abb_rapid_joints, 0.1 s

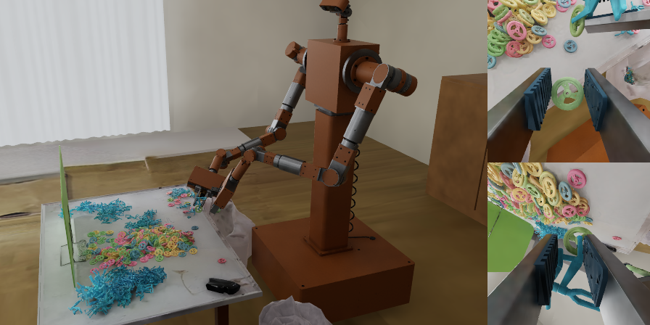R joints 121 -98 -87 -43 57 45 73, 607 -25 113, 56 69 -47, -83 45 -33, 21. L joints -112 -92 142 -80 -13 64 -23, 557 45 117, 37 -38 -85, -52 -84 15, 29. Camera 1023 1679 930, -32 -88 -34, -94 34 0
T_ROB_R: MoveAbsJ [120.9,-98.5,-86.9,-43.2,57.0,44.7,73.3], vmax, fine, tool0;
T_ROB_R: g_MoveTo 20.9;
T_ROB_L: MoveAbsJ [-112.4,-92.3,142.2,-79.9,-12.6,63.5,-23.4], vmax, fine, tool0;
T_ROB_L: g_MoveTo 29.0;

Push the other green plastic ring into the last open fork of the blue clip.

T_ROB_R: MoveAbsJ [120.8,-98.5,-86.8,-42.8,57.1,44.7,73.1], vmax, fine, tool0;
T_ROB_R: g_MoveTo 0.0;
T_ROB_L: MoveAbsJ [-112.8,-95.8,141.9,-82.3,-11.6,66.6,-26.4], vmax, fine, tool0;
T_ROB_L: g_MoveTo 0.0;
